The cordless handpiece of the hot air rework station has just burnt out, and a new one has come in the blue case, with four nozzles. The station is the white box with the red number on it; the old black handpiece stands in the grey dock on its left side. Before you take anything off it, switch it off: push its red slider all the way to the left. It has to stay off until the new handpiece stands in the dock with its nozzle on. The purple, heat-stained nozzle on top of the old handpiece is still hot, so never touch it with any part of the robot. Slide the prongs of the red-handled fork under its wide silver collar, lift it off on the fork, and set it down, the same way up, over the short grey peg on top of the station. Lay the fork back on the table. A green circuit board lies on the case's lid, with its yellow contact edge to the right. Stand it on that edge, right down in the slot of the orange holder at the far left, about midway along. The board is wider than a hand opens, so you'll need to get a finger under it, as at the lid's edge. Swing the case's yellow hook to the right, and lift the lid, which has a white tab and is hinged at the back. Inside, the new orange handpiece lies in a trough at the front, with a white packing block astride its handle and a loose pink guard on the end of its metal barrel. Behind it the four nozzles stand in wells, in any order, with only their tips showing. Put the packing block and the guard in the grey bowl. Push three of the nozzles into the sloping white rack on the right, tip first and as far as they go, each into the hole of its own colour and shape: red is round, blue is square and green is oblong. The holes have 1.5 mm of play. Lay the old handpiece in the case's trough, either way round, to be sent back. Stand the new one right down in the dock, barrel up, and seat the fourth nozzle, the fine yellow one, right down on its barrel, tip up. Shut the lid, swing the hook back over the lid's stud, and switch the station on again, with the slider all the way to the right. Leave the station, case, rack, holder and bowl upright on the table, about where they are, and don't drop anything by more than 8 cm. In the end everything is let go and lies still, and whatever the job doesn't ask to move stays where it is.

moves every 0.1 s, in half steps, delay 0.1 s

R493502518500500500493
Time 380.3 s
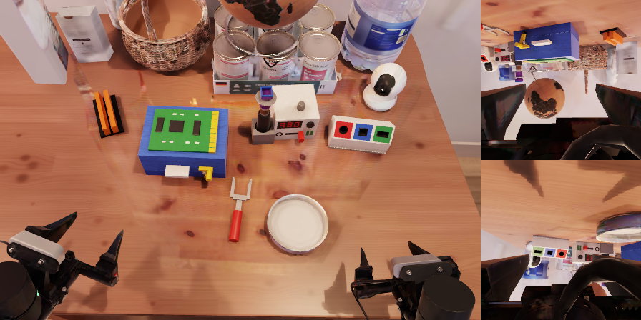C560 R569675303498551586402514489087 L440662309529537588405496532087

R482506536500498500493
R467506576503498503479
R455504604506498506483
R446494623511498509473
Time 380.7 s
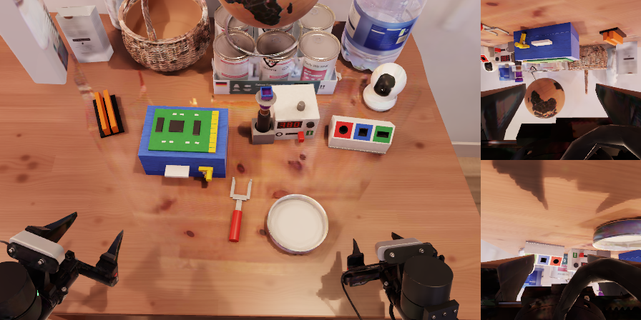C560 R563681313496557582402514485065 L440662309529537588405496532087

R445486633514500509481
R445492630511498509473
R445500625507498507482
R443508620504496507488
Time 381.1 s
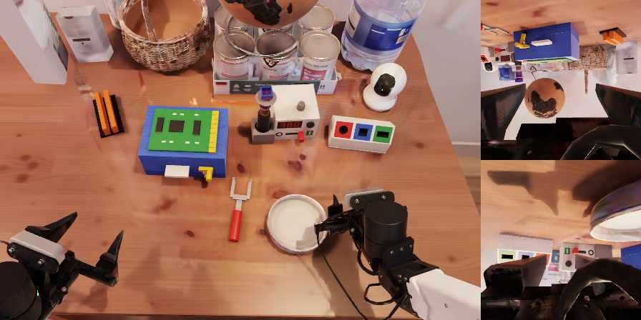C560 R553682337492554584402512484030 L440662309529537588405496532087

R444512618503496506500
R447514609500496506500
R450516601500496506500
R464518570
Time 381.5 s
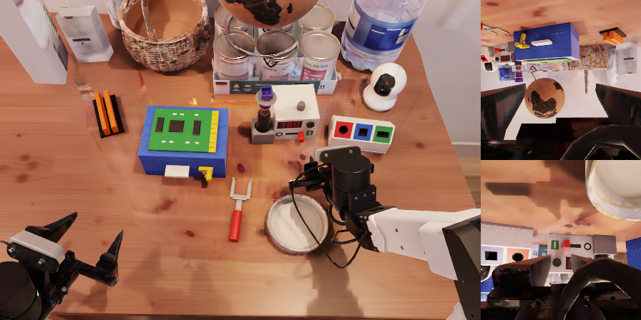C560 R543683357489552585402510481027 L440662309529537588405496532087

R478518543
R491512520
R497510506
R500510500
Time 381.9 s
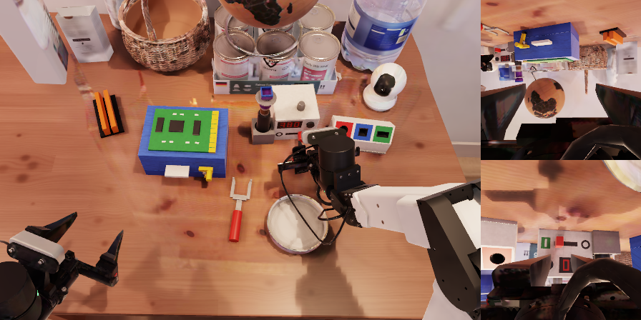C560 R539684365487552585402509480027 L440662309529537588405496532087

R500510500
R500510500
R500506500
hold
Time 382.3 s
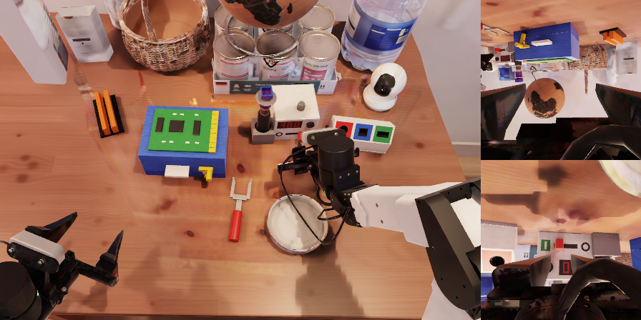C560 R539685365488553584402509480027 L440662309529537588405496532087

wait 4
R497510514
R494518531
R493520537
R493516537
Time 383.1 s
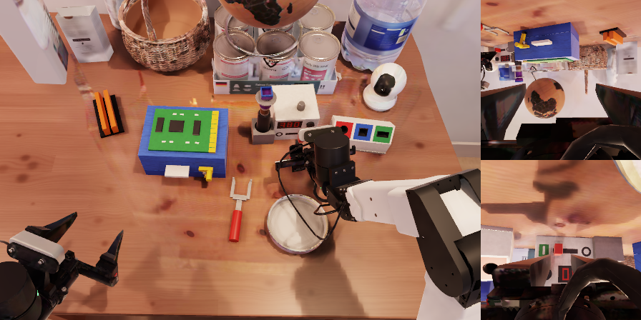C560 R538688369488553584402508480027 L440662309529537588405496532087

R483508522
R472502508
R460498499
R451498497
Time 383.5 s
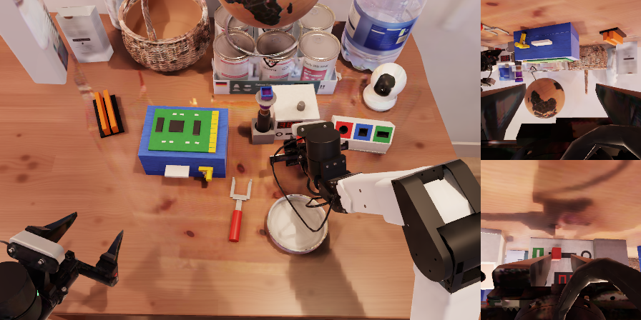C560 R535690372489553584402509481027 L440662309529537588405496532087

R451498497
R455498496
R482498498
R499500499498496504500
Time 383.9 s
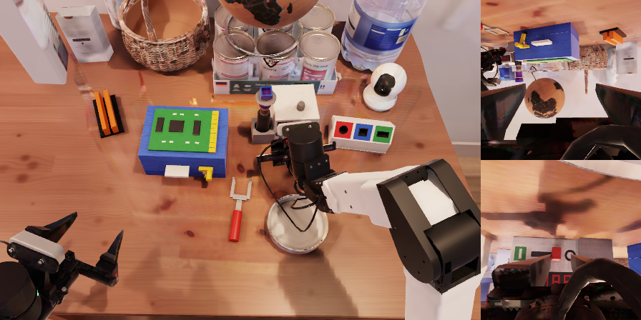C560 R529690372492553584402510484027 L440662309529537588405496532087

R496500498500494506500
R492498497500492503500
R493498496
R492498497
